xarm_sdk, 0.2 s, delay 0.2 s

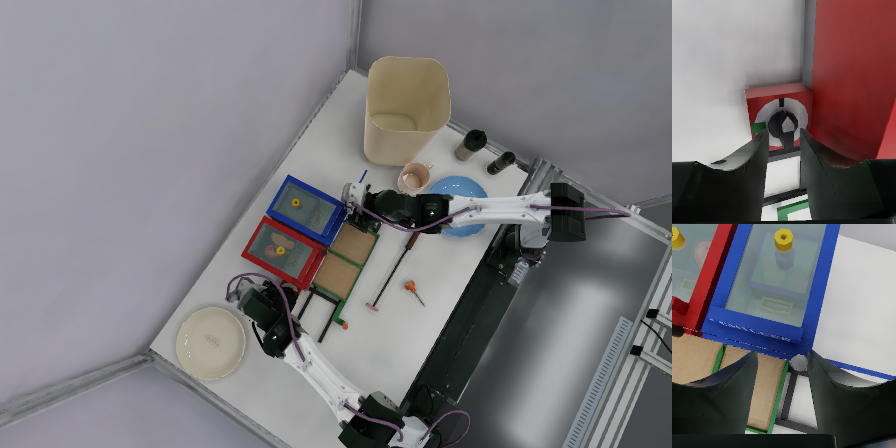R 481 -77 153, 81 30 -50, 34 -94 -1, 46. L 512 206 54, 41 -21 -88, 8 -96 27, 29. Camera 405 95 986, 10 -15 -98, -84 -54 0
right.set_servo_cartesian([481.0, -77.1, 153.1, -179.1, -60.1, 19.0])
right.set_gripper_position(450)
left.set_servo_cartesian([511.5, 206.3, 53.9, 163.1, -22.4, 11.2])
left.set_gripper_position(281)

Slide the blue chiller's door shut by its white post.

right.set_servo_cartesian([426.5, -92.4, 181.8, -176.9, -54.7, 12.1])
right.set_gripper_position(513)
left.set_gripper_position(273)
